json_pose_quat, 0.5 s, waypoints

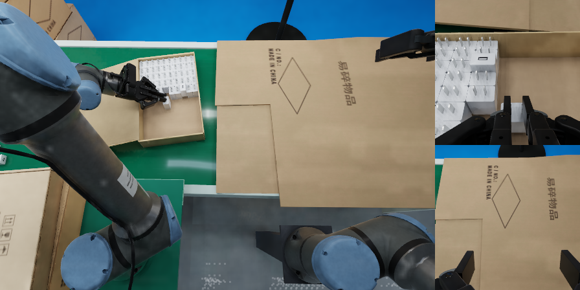R 374 -337 435, 48 0 -88, 2 -100 1, 87. L 544 217 6, 11 -79 -61, -99 -14 0, 14. Camera 80 -3 768, 33 1 -94, 1 -100 0
{"right": {"position": [0.374, -0.337, 0.435], "rotation": [0.001, 0.969, 0.009, 0.248], "gripper": 0.087}, "left": {"position": [0.544, 0.217, 0.006], "rotation": [0.292, 0.677, -0.587, 0.334], "gripper": 0.014}}

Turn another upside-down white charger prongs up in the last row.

{"left": {"position": [0.552, 0.217, 0.006], "rotation": [0.293, 0.678, -0.587, 0.334], "gripper": 0.000}}
